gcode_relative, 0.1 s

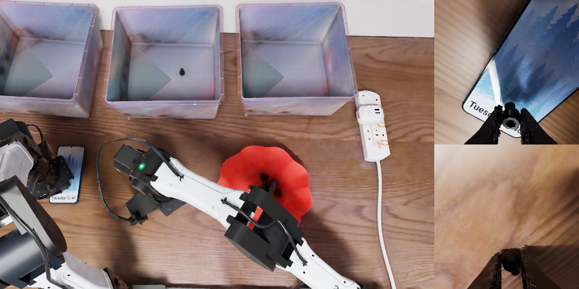R 238 159 17, -5 -2 -100, 80 59 -6, 14. L 263 431 32, -2 1 -100, 55 -84 -2, 14. Camera 57 45 914, 35 0 -94, 2 -100 1

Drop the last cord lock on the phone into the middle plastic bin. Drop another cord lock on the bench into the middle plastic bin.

T1 G91 G1 X0.1 Y0.4 Z0.8 A0.3 B-0.1 C0.0 S0.0
T2 G91 G1 X0.2 Y-0.1 Z-1.4 A-0.1 B0.1 C0.0 S0.0
